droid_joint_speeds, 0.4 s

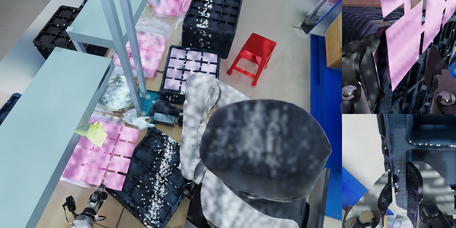R joints -146 95 137 -124 35 22 47, 153 -65 109, -11 -20 -97, 98 -17 -8, 12. L joints 41 -51 -52 -58 -21 -1 -69, 522 219 139, 24 -81 -54, 10 -53 84, 35. Camera 185 172 1146, 20 -40 -89, -89 -45 0

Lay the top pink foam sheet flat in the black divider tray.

[0.01, -0.10, -0.05, -0.09, -0.06, 0.00, -0.02, 1.00, 0.12, 0.05, -0.04, -0.13, -0.05, 0.03, 0.06, 0.70]
